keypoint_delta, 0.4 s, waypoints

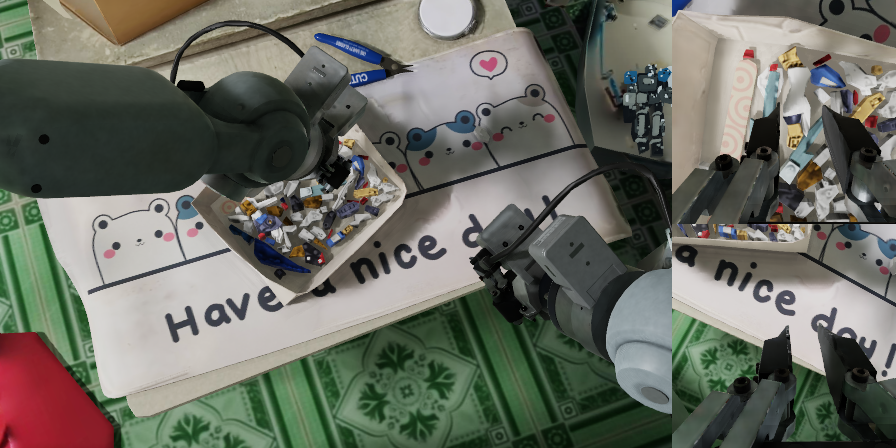R 149 847 234, -31 84 44, 70 -11 71, 18. L -3 949 372, 22 94 26, 77 -1 -64, 26. Camera 980, 0 95 30, 100 0 0

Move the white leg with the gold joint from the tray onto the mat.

R500500500503500503497501497 L501507504495500503502500497
